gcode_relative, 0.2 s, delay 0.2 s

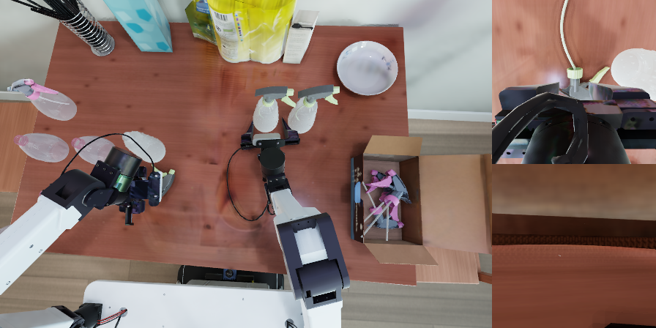R 570 -158 14, 95 10 -29, -11 99 -2, 87. L 347 174 77, 12 8 -99, 99 3 12, 42. Camera 310 -146 713, 18 7 -98, 6 -100 -6

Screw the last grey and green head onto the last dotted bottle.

T1 G91 G1 X-1.2 Y-0.5 Z0.3 A0.0 B0.0 C-0.3 S87.8
T2 G91 G1 X0.0 Y0.1 Z-2.2 A0.0 B0.0 C0.0 S41.8
